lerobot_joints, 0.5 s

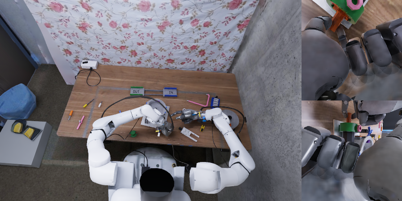R joints -41 -62 -27 -95 42 -19 57, 431 -149 145, -58 81 -14, -53 -24 81, 94, tips -72 -111 227, -73 -228 226, -21 -142 134, -1 -145 130, 17 -145 120. L joints 4 24 71 -100 64 -59 -43, 388 -49 39, 60 28 -75, -8 -91 -41, 12, tips -71 157 213, -73 179 214, -35 150 115, -15 151 116, 7 157 113. Camera -93 26 1264, 51 0 -86, 5 -100 2
{"right_j1.pos": -41.2, "right_j2.pos": -62.3, "right_j3.pos": -27.0, "right_j4.pos": -95.2, "right_j5.pos": 42.2, "right_j6.pos": -19.2, "right_j7.pos": 56.6, "right_grip.pos": 100, "right_thumb_x.pos": -72.4, "right_thumb_y.pos": -111.5, "right_thumb_z.pos": 226.8, "right_index_x.pos": -72.5, "right_index_y.pos": -228.2, "right_index_z.pos": 226.1, "right_middle_x.pos": -20.6, "right_middle_y.pos": -141.8, "right_middle_z.pos": 133.6, "right_ring_x.pos": -0.9, "right_ring_y.pos": -144.9, "right_ring_z.pos": 130.0, "right_little_x.pos": 17.3, "right_little_y.pos": -145.5, "right_little_z.pos": 119.5, "left_j1.pos": 4.3, "left_j2.pos": 23.5, "left_j3.pos": 71.2, "left_j4.pos": -100.0, "left_j5.pos": 63.8, "left_j6.pos": -58.8, "left_j7.pos": -42.7, "left_grip.pos": 13, "left_thumb_x.pos": -71.1, "left_thumb_y.pos": 156.5, "left_thumb_z.pos": 212.8, "left_index_x.pos": -73.1, "left_index_y.pos": 179.3, "left_index_z.pos": 214.3, "left_middle_x.pos": -35.4, "left_middle_y.pos": 149.6, "left_middle_z.pos": 114.9, "left_ring_x.pos": -15.4, "left_ring_y.pos": 151.2, "left_ring_z.pos": 115.5, "left_little_x.pos": 7.4, "left_little_y.pos": 157.2, "left_little_z.pos": 113.1}

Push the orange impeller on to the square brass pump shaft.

{"right_j1.pos": -41.2, "right_j2.pos": -62.3, "right_j3.pos": -27.0, "right_j4.pos": -95.2, "right_j5.pos": 42.2, "right_j6.pos": -19.2, "right_j7.pos": 56.6, "right_grip.pos": 100, "right_thumb_x.pos": -72.4, "right_thumb_y.pos": -111.5, "right_thumb_z.pos": 226.8, "right_index_x.pos": -72.5, "right_index_y.pos": -228.2, "right_index_z.pos": 226.1, "right_middle_x.pos": -20.6, "right_middle_y.pos": -141.8, "right_middle_z.pos": 133.6, "right_ring_x.pos": -0.9, "right_ring_y.pos": -144.9, "right_ring_z.pos": 130.0, "right_little_x.pos": 17.3, "right_little_y.pos": -145.5, "right_little_z.pos": 119.5, "left_j1.pos": 2.5, "left_j2.pos": 23.2, "left_j3.pos": 72.6, "left_j4.pos": -98.6, "left_j5.pos": 64.0, "left_j6.pos": -58.0, "left_j7.pos": -41.1, "left_grip.pos": 0, "left_thumb_x.pos": -71.1, "left_thumb_y.pos": 156.5, "left_thumb_z.pos": 212.9, "left_index_x.pos": -73.1, "left_index_y.pos": 179.3, "left_index_z.pos": 214.3, "left_middle_x.pos": -35.4, "left_middle_y.pos": 149.6, "left_middle_z.pos": 114.9, "left_ring_x.pos": -15.4, "left_ring_y.pos": 151.2, "left_ring_z.pos": 115.5, "left_little_x.pos": 7.4, "left_little_y.pos": 157.2, "left_little_z.pos": 113.0}
